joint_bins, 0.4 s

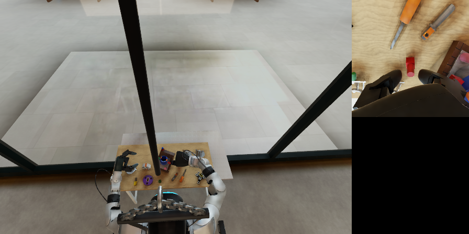R joints -57 -44 53 30 -67 -40 -21, 362 -78 122, 24 3 -97, -4 100 2, 27, tips -26 61 125, -27 97 123, -58 39 54. L joints -18 39 -4 21 -15 -21 -3, 354 183 207, 31 -94 -18, 78 14 62, 49, tips 16 49 128, 16 103 126, 46 35 50. Camera -75 -17 1056, 66 -4 -75, -5 -100 1

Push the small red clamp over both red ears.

131 132 131 133 122 132 121 63 128 128 128 128 128 128 128 128 128 128 128 128 128 128 128 128 149 128 128 128 128 128 128 128 128 128
